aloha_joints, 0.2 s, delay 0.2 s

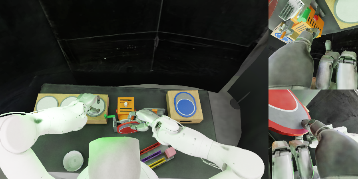R joints 106 -63 -29 123 -60 -11 -10, 369 -25 258, -13 71 -69, -99 -15 4, 4, tips -41 -88 192, -41 -98 191, -26 -78 97, -6 -80 91, 13 -87 80. L joints 148 -22 -78 117 -31 -31 -15, 466 151 238, 12 -21 -97, 98 19 8, 29, tips -45 78 195, -45 115 195, -25 78 97, -4 81 92, 15 85 82. Camera 48 -43 1220, 48 0 -88, 4 -100 2
[2.585, -0.383, -1.365, 2.044, -0.542, -0.534, -0.253, 0.30, -0.045, 0.078, 0.195, -0.045, 0.115, 0.195, -0.025, 0.078, 0.097, -0.004, 0.081, 0.092, 0.015, 0.085, 0.082, 1.851, -1.094, -0.498, 2.154, -1.040, -0.189, -0.183, 0.04, -0.041, -0.088, 0.192, -0.041, -0.098, 0.191, -0.026, -0.078, 0.097, -0.006, -0.080, 0.091, 0.013, -0.087, 0.080]

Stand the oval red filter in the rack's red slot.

[2.585, -0.383, -1.365, 2.044, -0.542, -0.534, -0.253, 0.33, -0.045, 0.078, 0.195, -0.045, 0.114, 0.195, -0.025, 0.078, 0.097, -0.004, 0.081, 0.092, 0.015, 0.085, 0.082, 2.072, -1.176, -0.801, 2.166, -0.980, -0.187, 0.054, 0.00, -0.041, -0.088, 0.192, -0.041, -0.098, 0.191, -0.026, -0.078, 0.097, -0.006, -0.080, 0.091, 0.013, -0.087, 0.080]
